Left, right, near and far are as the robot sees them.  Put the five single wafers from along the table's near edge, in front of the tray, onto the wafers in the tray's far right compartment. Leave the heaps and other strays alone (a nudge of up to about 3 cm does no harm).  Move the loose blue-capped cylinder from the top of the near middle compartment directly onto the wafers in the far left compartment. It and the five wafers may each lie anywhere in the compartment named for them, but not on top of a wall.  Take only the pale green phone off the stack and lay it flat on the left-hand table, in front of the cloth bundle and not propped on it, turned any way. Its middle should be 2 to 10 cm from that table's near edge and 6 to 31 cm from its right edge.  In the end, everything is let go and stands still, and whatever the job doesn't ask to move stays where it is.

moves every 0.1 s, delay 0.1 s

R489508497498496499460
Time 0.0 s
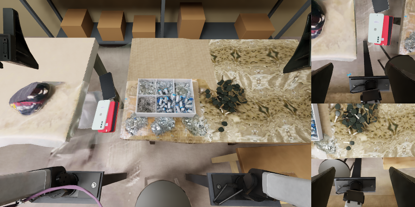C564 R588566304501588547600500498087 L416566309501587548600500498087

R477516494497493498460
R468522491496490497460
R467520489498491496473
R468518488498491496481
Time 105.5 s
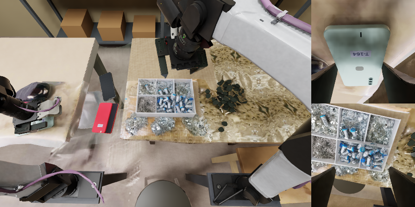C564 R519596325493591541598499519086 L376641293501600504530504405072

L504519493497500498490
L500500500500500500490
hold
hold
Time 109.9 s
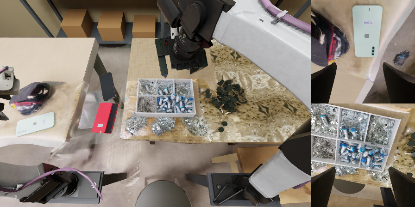C564 R519597325493591541598499519086 L376610296525596511530503405068

L544516507501508498500
L545514507502507498500
L545514506502506498500
L544515505502505497500
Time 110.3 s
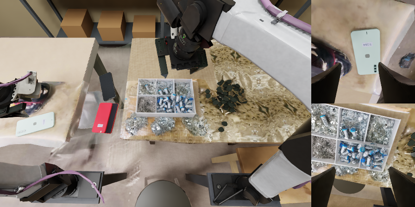C564 R519597325493591541598499519086 L389616300529595508519502402060

L545516505502505497500
L544517504502505497500
L544518504501505497500
L544519503501505497500
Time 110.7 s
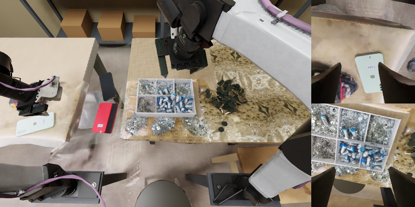C564 R519597325493591541598499519086 L400621303531595507511504401060

L541523502501505497500
L539526500500505497500
L533525499500504497500
L530530498499502497500
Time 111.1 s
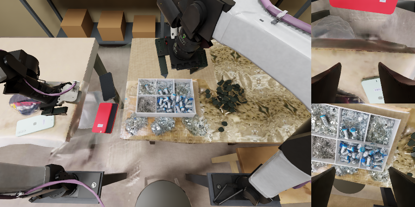C564 R519597325493591541598499519086 L414629306534594507501507400060

L527536496497499498500
L522532492495498498500
L517531490495497499500
L513528492497497499500
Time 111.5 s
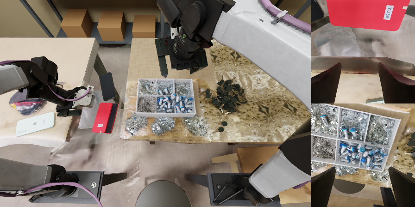C564 R519597325493591541598499519086 L420638308536593507499508400060

L512528491497498499500
L511526489496499499500
L509519490497499499500
L509516491497499499500
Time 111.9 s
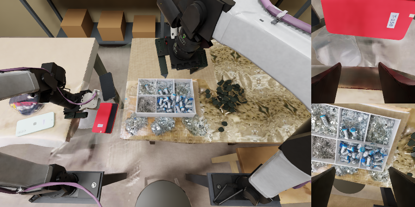C564 R519597325493591541598499519086 L422645308536593507500507400060

L508514492497499499500
L508515491497499499500
L508515490
L508515490
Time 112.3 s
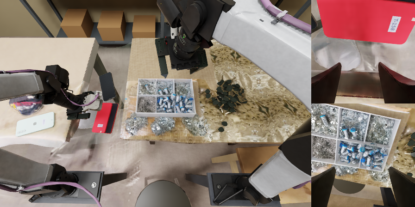C564 R519597325493591541598499519086 L423648308536593507500507400060

L508515491
L507513491
L507510490
L506507491
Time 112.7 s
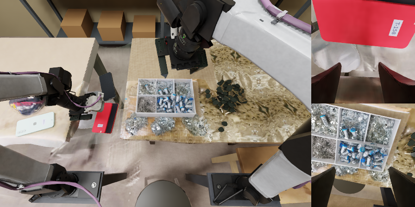C564 R519597325493591541598499519086 L424651308536593507501507400060

L506506491
L505506491
L505506491
L506506491
L505506491
L505506491
L505506492
L505506492
L505506491
L505505492
L505505492
L505505492
L505505492
L505506492
L505504493
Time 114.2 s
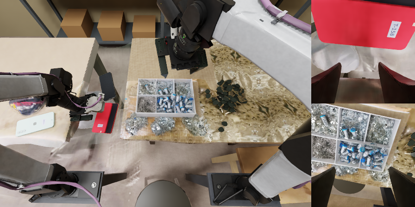C564 R519597325493591541598499519086 L424651307536593506501506400060

L503503496
L502502497
L502502498
L502502497
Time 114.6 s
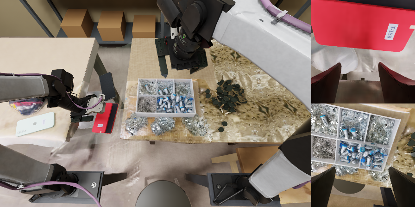C564 R519597325493591541598499519086 L425652306536593505501505400060

L502502497
L502502497
L502501498
L502501498
L501501498
L501501498
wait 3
L501507499500499508500
L501513499500499516500
L499516497499498520500
L493518495497496521500
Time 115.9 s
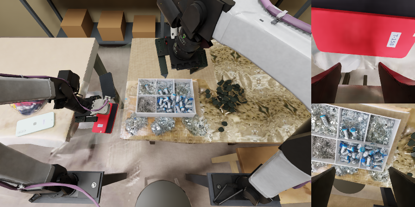C564 R519597325493591541598499519086 L428654307530595507498507400060

L490516495497495516500
L490513496498496511500
L493508496499497507500
L497508495498498505500
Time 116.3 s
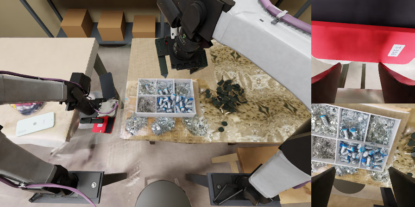C564 R519597325493591541598499519086 L428658307518598506500506400060

L500507494498499504500
L503507495498500503500
L504507494498500502500
L505506494
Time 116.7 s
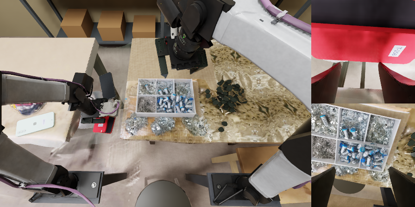C564 R519597325493591541598499519086 L428658307515599507500507400060

L506506494
L507505494
L508505494497499500500
L509504495497499499500
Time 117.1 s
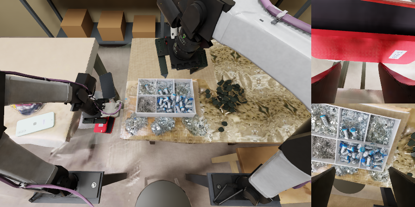C564 R519597325493591541598499519086 L430658307513599507500507400060

L507504495497499499500
L506504496
L506504496498499498500
L505504497498499498500
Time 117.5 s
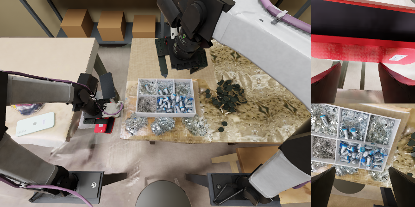C564 R519597325493591541598499519086 L430659307512599507500507400060

L505504496498500498500
L506504496498500497500
L506504496498500497500
L506504496498500497500
L506504496498500498500
L506504496498500498500
L505502497498500498500
L504501497498500497500
L504500498498500497500
L504499498498500497500
L504498499498500497500
L504497499499500497500
L504496500499500497500
L504496500499500497500
L504495500499500497500
L504494501
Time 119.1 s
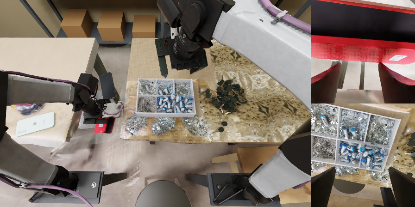C564 R519597325493591541598499519086 L430659307512599506500506400060

L504493502
L503492503
L503490504
L502488505
